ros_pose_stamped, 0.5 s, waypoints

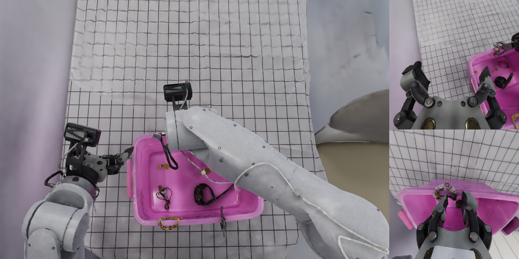R 501 34 195, 20 4 -98, 19 -98 -1, 31. L 455 234 244, 79 -14 -60, -17 -99 0, 121. Camera 317 36 996, 24 -3 -97, 5 -100 4
right_pose: {position: {x: 0.5010, y: 0.0339, z: 0.1955}, orientation: {x: -0.990, y: -0.097, z: -0.101, w: 0.012}}
right_gripper: {position: 0.0310}
left_pose: {position: {x: 0.4548, y: 0.2336, z: 0.2439}, orientation: {x: 0.890, y: -0.076, z: 0.447, w: 0.039}}
left_gripper: {position: 0.1206}

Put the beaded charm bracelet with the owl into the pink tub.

right_pose: {position: {x: 0.5011, y: 0.0341, z: 0.1955}, orientation: {x: -0.990, y: -0.098, z: -0.100, w: 0.012}}
right_gripper: {position: 0.0036}
